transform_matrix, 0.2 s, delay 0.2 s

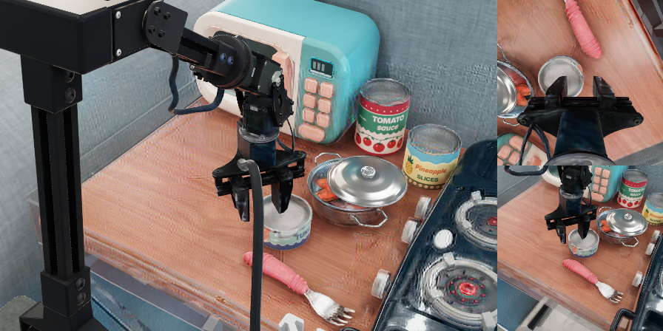R 288 31 51, 0 -2 -100, -82 57 -1, 34. Camera -168 -289 552, 63 46 -63, 59 -80 0
matrix: -0.567 -0.824 -0.001 0.288 -0.824 0.567 -0.025 0.031 0.021 -0.013 -1.000 0.051; gripper: 0.034

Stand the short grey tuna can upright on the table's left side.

matrix: -0.575 -0.818 -0.012 0.289 -0.818 0.575 -0.014 0.034 0.018 0.001 -1.000 0.050
